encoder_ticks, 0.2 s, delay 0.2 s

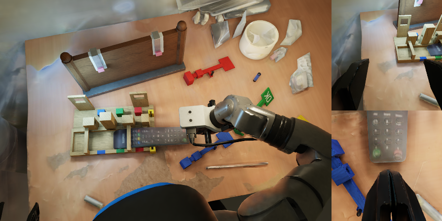R joints -26 -66 27 -25 24 49 48, 219 -158 42, 12 41 -90, 94 -34 -4, 0. L joints 39 41 59 -40 -55 32 -39, 192 251 174, 85 -40 -34, -42 -91 1, 63. Camera 90 -14 687, 32 -14 -94, -40 -92 0
1753,1298,2356,1763,2322,2606,2596,0,2490,2515,2718,1598,1421,2408,1601,63

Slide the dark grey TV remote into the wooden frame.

1771,1322,2385,1810,2288,2554,2581,0,2490,2515,2718,1598,1421,2408,1601,63
